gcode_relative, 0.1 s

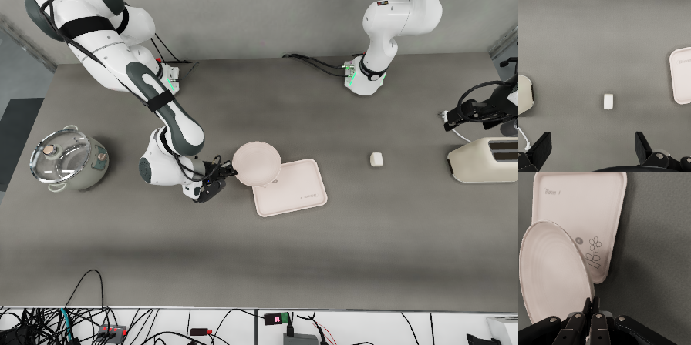R 504 -102 119, -25 57 -78, 33 -71 -62, 4. L 506 530 438, -6 3 -100, -1 -100 -3, 89. Camera 798 37 937, -34 -4 -94, 0 100 -5

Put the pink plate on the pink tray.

T1 G91 G1 X4.0 Y12.3 Z-0.4 A-0.1 B-0.1 C-1.6 S0.0
